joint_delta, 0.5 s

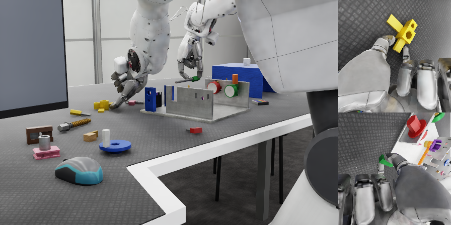R joints 102 -21 -47 48 -65 34 14, 523 -204 82, -50 -4 -87, -86 -6 50, 12, tips -47 -86 192, -46 -107 193, -28 -79 94, -8 -80 88, 11 -86 81. L joints 88 -5 -46 47 -126 8 -17, 617 105 15, 50 58 -65, 75 -66 -1, 30, tips -50 80 190, -48 119 191, -26 85 90, -5 87 85, 13 92 75. Camera -397 926 251, 67 -72 -20, -73 -68 0

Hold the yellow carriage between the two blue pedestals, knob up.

R500500500500500500500488t500501500i500501500m500500500 L498503502495502503501473t504508496i503492498
